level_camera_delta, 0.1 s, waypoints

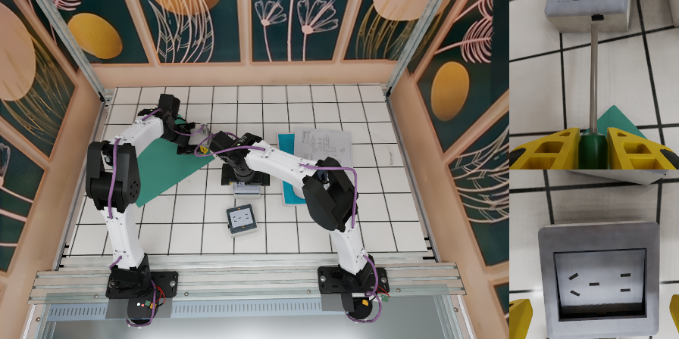R -30 865 441, 2 98 19, 100 -2 -2, 92. L -173 865 572, 60 78 15, -9 25 -96, 18. Camera 933, 0 87 49, 100 0 0

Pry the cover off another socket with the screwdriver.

R502488510506501502501 L502497503503500500482
